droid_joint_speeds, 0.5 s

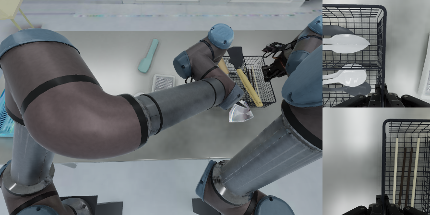R joints 54 -74 110 -131 -87 -33, 535 -518 93, 10 -1 -99, 5 100 0, 6. L joints 34 -53 81 -124 -81 -52, 550 -206 80, 20 0 -98, 5 100 1, 6. Camera 67 -4 764, 44 -3 -90, -4 -100 2

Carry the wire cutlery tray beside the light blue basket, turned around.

[0.05, -0.02, -0.01, 0.04, 0.01, -0.01, 1.00, 0.01, -0.07, 0.08, 0.00, 0.01, -0.05, 1.00]
